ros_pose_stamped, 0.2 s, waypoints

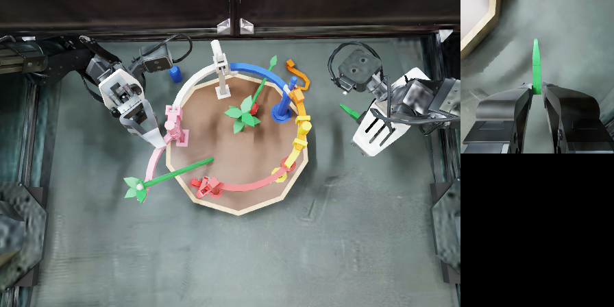R 197 -233 98, 23 11 -97, 72 -68 9, 8. L 143 125 158, -74 -67 2, -2 0 -100, 9. Camera 2 5 718, 22 1 -98, -1 -100 -1
right_pose: {position: {x: 0.1974, y: -0.2330, z: 0.0982}, orientation: {x: -0.909, y: -0.398, z: -0.126, w: 0.003}}
right_gripper: {position: 0.0077}
left_pose: {position: {x: 0.1430, y: 0.1250, z: 0.1578}, orientation: {x: -0.281, y: -0.642, z: 0.651, w: 0.293}}
left_gripper: {position: 0.0092}

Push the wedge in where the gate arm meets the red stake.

right_pose: {position: {x: 0.1964, y: -0.2372, z: 0.1302}, orientation: {x: -0.866, y: -0.473, z: -0.154, w: -0.051}}
right_gripper: {position: 0.0000}
left_pose: {position: {x: 0.1418, y: 0.1253, z: 0.1578}, orientation: {x: -0.257, y: -0.654, z: 0.658, w: 0.271}}
left_gripper: {position: 0.0000}
